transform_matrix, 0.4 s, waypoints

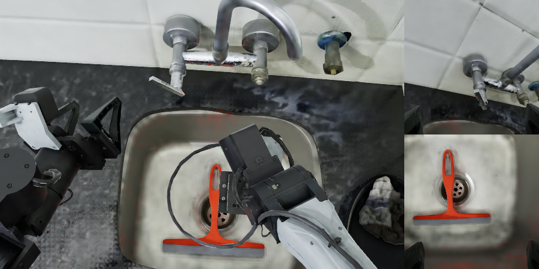R 228 -127 303, 28 0 -96, 0 -100 0, 82. L 294 133 474, 95 -24 -22, -11 -87 48, 83. Camera 40 -47 1023, 38 3 -93, 7 -100 0
right matrix: 0.959 0.005 0.284 0.228 0.005 -1.000 0.000 -0.127 0.284 0.002 -0.959 0.303; gripper: 0.082
left matrix: 0.305 -0.110 0.946 0.294 0.434 -0.868 -0.241 0.133 0.848 0.484 -0.217 0.474; gripper: 0.083

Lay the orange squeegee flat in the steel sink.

done
